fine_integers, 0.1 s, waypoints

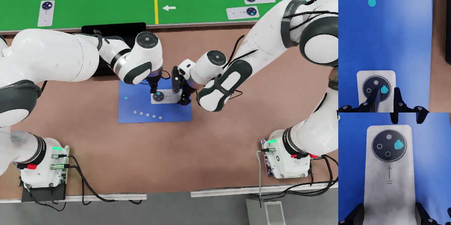R 256 -73 9, 0 34 -94, 100 1 0, 73. L 281 42 66, 0 0 -100, 100 -2 0, 23. Camera -158 -8 1029, 31 -1 -95, -4 -100 0
25612,-7281,903,-20187,-20435,-3617,7340,28061,4240,6554,-22427,-21990,74,2330

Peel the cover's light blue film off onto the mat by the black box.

25546,-7368,912,-20160,-20480,-3584,5957,27609,3379,4849,-22040,-22280,15,2273
